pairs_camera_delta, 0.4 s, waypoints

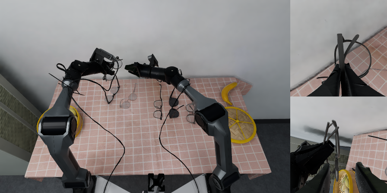R -78 -138 880, -88 -19 42, 36 29 89, 32. L -171 -161 892, 49 -25 84, 81 50 -32, 5. Camera 923, -1 -56 -83

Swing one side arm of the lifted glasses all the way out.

R: position x=+0 y=-2 z=-1 rotation rx=-0.2 ry=-0.6 rz=+0.2 grip=+1 | L: position x=-1 y=+0 z=+1 rotation rx=-0.1 ry=+0.1 rz=-0.2 grip=-4
